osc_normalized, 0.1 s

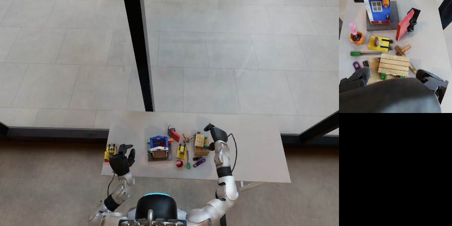R 390 -226 122, 9 60 -80, 100 -5 7, 82, tips -24 36 130, -29 129 125, -51 43 53. L 304 127 218, 85 -44 -30, 47 34 82, 16, tips 19 70 124, 14 87 123, 47 33 51. Camera 31 -30 1110, 45 -1 -89, 0 -100 2

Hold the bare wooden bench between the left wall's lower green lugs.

[-0.001, -0.008, -0.013, 0.033, 0.017, -0.029, -0.75, 0.000, 0.000, 0.000, 0.000, 0.000, 0.000, 0.000, 0.000, 0.000, 0.000, 0.000, 0.000, 0.000, 0.000, 0.000, 0.57, 0.000, 0.000, 0.000, 0.000, 0.000, 0.000, 0.000, 0.000, 0.000]
